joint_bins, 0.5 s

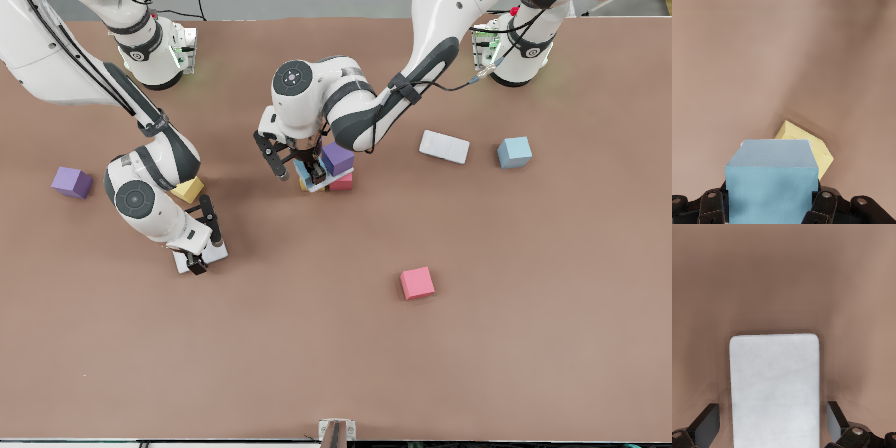R joints 0 34 17 -116 -18 149 -82, 567 -346 12, 0 0 -100, 93 37 0, 86. L joints -37 41 -25 -89 20 126 -8, 384 -58 109, -1 1 -100, -86 -50 0, 54. Camera 856 27 1053, -33 -2 -94, 0 100 -2

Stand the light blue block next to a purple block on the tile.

128 128 127 128 128 128 128 255 128 128 128 128 128 128 128 39
